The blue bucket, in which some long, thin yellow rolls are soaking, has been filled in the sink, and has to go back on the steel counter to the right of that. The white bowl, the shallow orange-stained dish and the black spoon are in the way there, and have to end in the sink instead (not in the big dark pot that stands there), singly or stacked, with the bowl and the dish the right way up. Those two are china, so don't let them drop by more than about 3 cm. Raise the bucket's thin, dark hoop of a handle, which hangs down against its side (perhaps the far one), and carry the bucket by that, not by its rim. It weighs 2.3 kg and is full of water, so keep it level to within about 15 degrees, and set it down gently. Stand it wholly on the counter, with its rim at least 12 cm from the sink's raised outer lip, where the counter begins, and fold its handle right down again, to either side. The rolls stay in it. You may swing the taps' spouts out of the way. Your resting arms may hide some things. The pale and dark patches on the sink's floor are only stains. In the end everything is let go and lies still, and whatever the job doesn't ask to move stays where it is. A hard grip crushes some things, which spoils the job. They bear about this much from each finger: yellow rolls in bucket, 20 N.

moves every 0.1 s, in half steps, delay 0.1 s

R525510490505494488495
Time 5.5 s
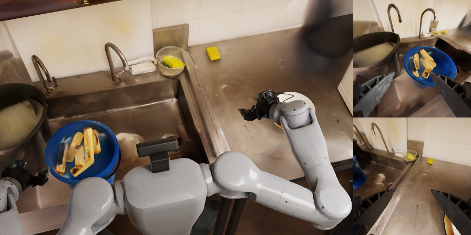C556 R570811479453559566581501558082e609774358 L385811413517558579598498480083e414767296

R549520481510488473495
R567526478512488469491
R567526478512488469493
R567528476512488469490
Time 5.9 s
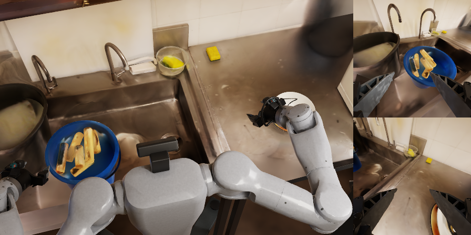C556 R580816475458562567572478566073e608772354 L385811413517558579598498480083e414767296

R565526476512488469493
R567528476512488471490
R566528474512488471493
R566530474510488469490
